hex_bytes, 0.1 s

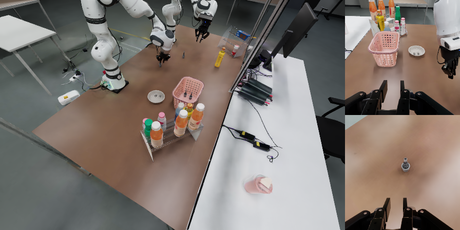R -53 734 1178, -18 90 40, 94 4 34, 27. L 273 531 1221, -34 57 -74, -92 -2 40, 28. Camera 876, 6 81 59, 100 -7 0

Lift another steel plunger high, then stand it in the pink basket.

83D8218828108327BEB14800800800800800800ADC
